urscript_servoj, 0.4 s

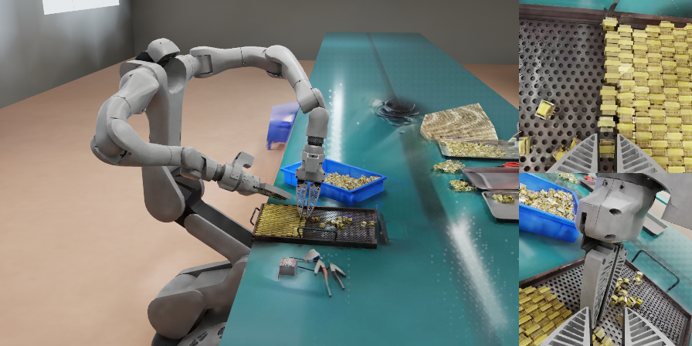R joints -30 -80 -105 -149 37 -20 -39, 458 -42 108, 77 48 -42, 64 -62 45, 29. L joints -13 26 119 -83 -71 42 -35, 519 -3 37, -3 -34 -94, -97 -20 11, 15. Camera 949 -1673 815, -32 88 -34, 94 34 0
servoj([-0.5164, -1.3914, -1.8370, -2.6054, 0.6385, -0.3525, -0.6785]) # right
rq_move(193) # right
servoj([-0.2334, 0.4459, 2.0686, -1.4435, -1.2403, 0.7294, -0.6164]) # left
rq_move(224) # left

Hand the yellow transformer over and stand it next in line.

rq_move(192) # right
servoj([-0.2327, 0.4378, 2.0683, -1.4372, -1.2380, 0.7302, -0.6215]) # left
rq_move(238) # left
